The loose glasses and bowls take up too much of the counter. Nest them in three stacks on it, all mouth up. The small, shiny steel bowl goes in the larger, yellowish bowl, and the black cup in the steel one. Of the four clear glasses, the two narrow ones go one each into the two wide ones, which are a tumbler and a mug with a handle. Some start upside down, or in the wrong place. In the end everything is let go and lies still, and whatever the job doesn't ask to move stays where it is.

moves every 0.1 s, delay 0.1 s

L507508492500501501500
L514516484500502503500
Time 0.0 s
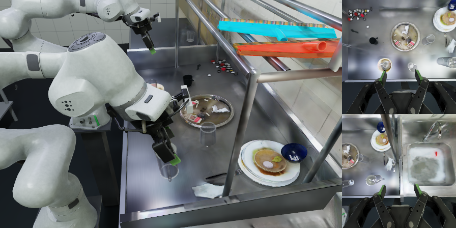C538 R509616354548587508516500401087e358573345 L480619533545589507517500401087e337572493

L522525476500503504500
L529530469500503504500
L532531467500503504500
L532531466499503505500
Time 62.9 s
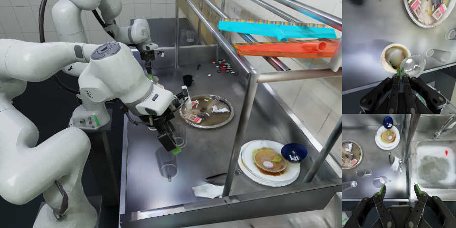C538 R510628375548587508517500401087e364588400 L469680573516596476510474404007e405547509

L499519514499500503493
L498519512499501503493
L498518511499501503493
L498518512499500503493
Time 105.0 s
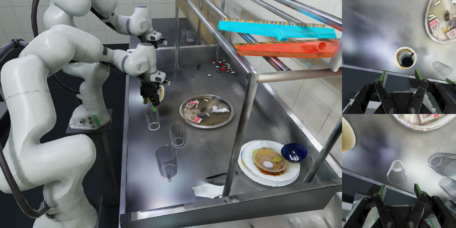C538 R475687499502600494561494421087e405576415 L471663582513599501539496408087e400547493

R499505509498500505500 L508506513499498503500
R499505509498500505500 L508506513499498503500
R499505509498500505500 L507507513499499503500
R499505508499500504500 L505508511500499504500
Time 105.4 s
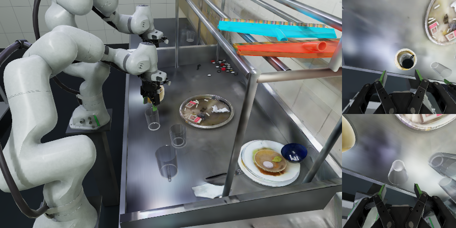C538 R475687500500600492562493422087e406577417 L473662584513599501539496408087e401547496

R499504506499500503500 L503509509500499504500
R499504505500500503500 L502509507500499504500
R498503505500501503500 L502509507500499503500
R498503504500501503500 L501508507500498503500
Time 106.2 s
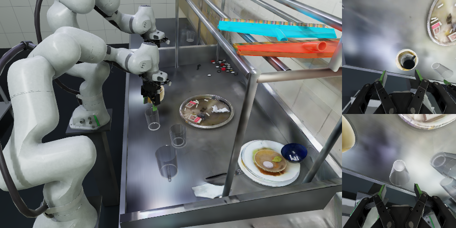C538 R475688501497600491562494421087e408579418 L474663585511599501540496408087e403546499

L501501502
hold
L498498500
L498498499
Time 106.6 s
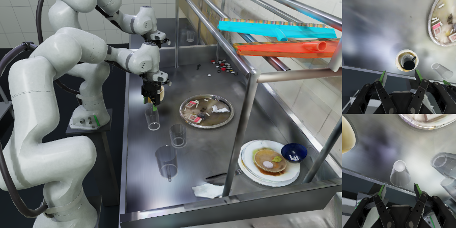C538 R475688502497600491561494421087e408579419 L475664586510599500540496409087e403546502

L498498499
L498498499
L498498499
L498498499
L498498498
L498498498
L498499498
L498500497
L499501497
L499501498
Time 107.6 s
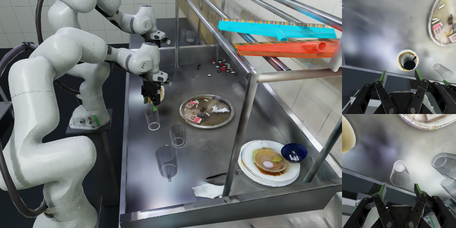C538 R475688502497600491562495422087e408579419 L474663587510599500541496409087e403546501

hold
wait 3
R500503499
R500507499
R500511499
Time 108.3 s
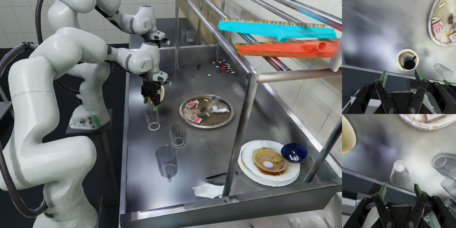C538 R475688502497600491562495422087e408579419 L474664586510599500540496409087e403546501

R501514499
R501517500
R503519502
R504516503
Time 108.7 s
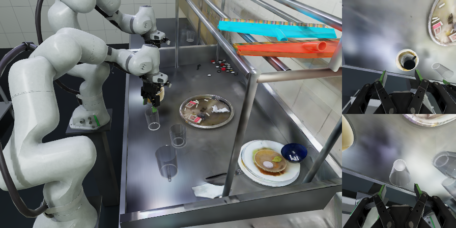C538 R474690501495599491562495421087e408580419 L474664586510599500540496409087e403546501

R505516503
R506516504
R506515504
R506516504
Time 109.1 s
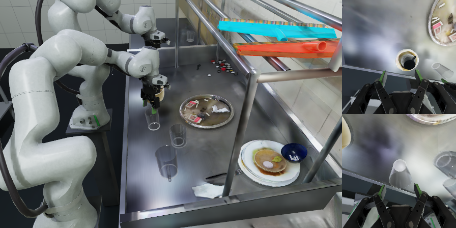C538 R474693501496599490562495421087e408581420 L474664586510599500540496409087e403546501

R507517504
R507516504
R507514503
R507511503
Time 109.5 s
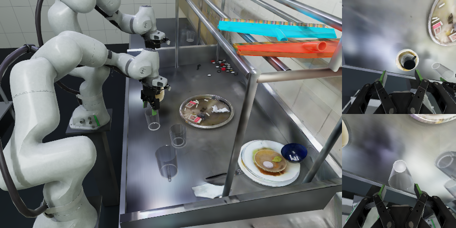C538 R474695501496599490562495422087e408582421 L474664586510599500540496409087e403546501

R506509504
R506508504
R505507504
R505507503
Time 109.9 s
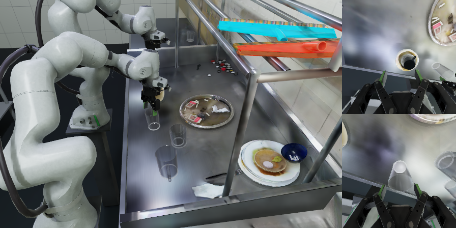C538 R474696501496599490562495422087e408582421 L474664586510599500540496409087e403546501

R504505503
R502502503
R501500503
R500498503
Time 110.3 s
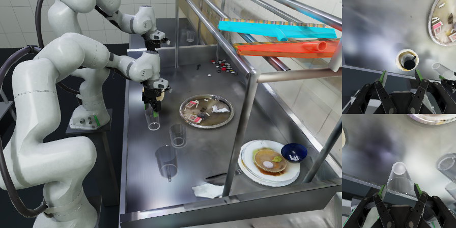C538 R476698501497600491562495421087e409583422 L474664586510599501540496409087e403546501

R500498502
hold
hold
hold
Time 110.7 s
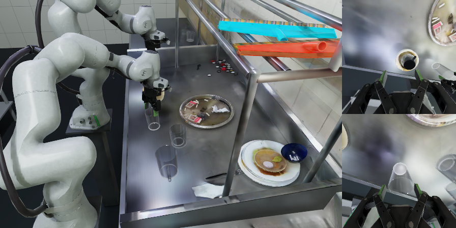C538 R476698502497600491562495422087e409583422 L474664586510599501540496409087e403546501

hold
R500500499500500500460
R499500499500500500460
R499500499500500500460
R499501499500500500460
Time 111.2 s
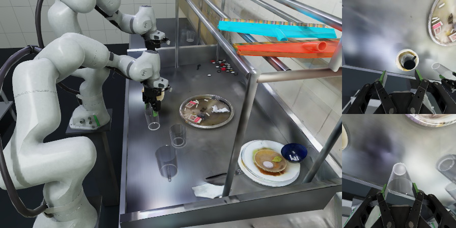C538 R476698502497600491562495422076e409583422 L474664586510599501540496409087e403546501

R499500499500500500460
R499500499500500500460
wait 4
R498487498
R496474498
R499461482500501500490
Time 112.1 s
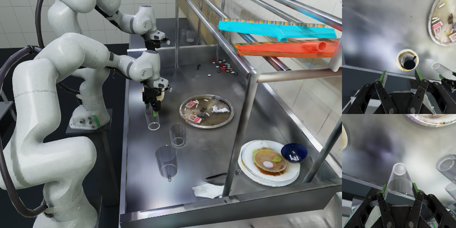C538 R476698502497600491562495422076e409583421 L474664586510599501540496409087e403546501

R502449466500502501490
R505449453500503501490
R504454445500503502490
R502461443500503502490e509446450
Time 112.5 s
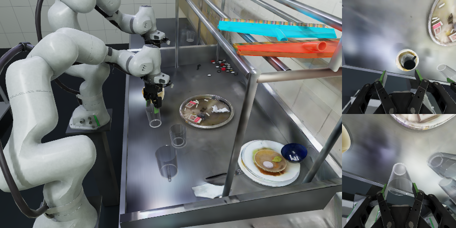C538 R479688496498600492559494420076e407578417 L474664586510599501540496409087e403546501

R501466444e512448448
R501469447501502501490
R501469450501503501490
R501469452501504501490
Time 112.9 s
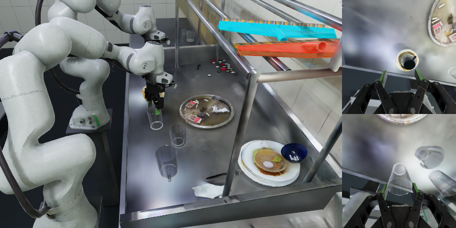C538 R482679481497600491557494418076e408566407 L474664586510599500540496409087e403546501

R501469453501504500490
R501470455502503500490e527459434
R501471456502503500490e537460425
R499472460503503502490
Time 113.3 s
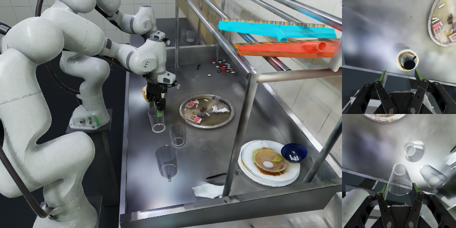C538 R485671467498599490554492416076e410558395 L474664586510599500540496409087e403546501

R495481471504502503490
R493484473505502505490
R495486472504502505490e487493476
R501483466502503502490e459502495
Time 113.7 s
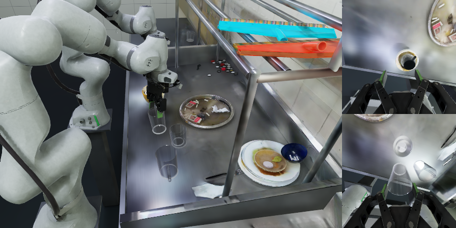C538 R486664456496600492551495414076e416550379 L474664586510599500540496409087e403546501

R507477462
R513471459499502495490
R513468457498502493490e430517516
R511469457499503494490e434520518
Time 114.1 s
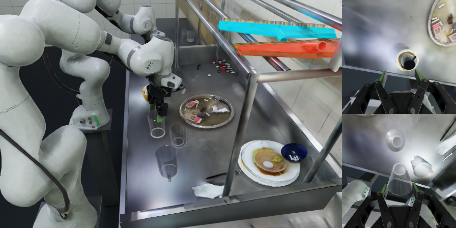C538 R487660446490599495549500413076e408550377 L474664586510599500540496409087e403546501

R511471455499503494490
R513473453498503494490
R513475452498503496490e457522519
R512488458499504497490e469520521
